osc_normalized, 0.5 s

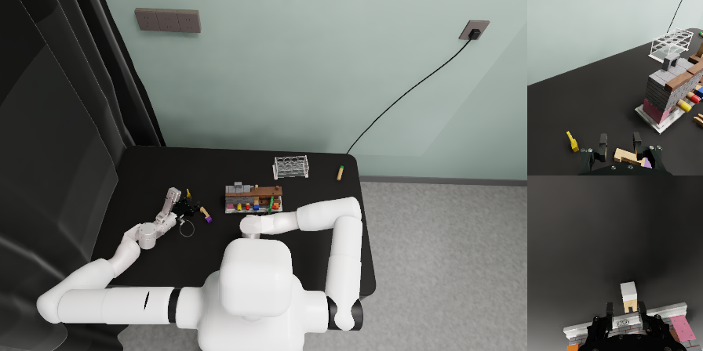R 371 27 61, 32 5 -95, 10 99 9, 32. L 455 273 140, 78 -45 -42, -50 -87 0, 35. Camera -137 -11 1309, 53 0 -85, 3 -100 3

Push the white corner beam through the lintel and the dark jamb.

[-0.018, 0.068, -0.047, -0.126, -0.039, 0.139, 0.07, 0.000, 0.000, 0.000, 0.000, 0.000, 0.000, -0.01]
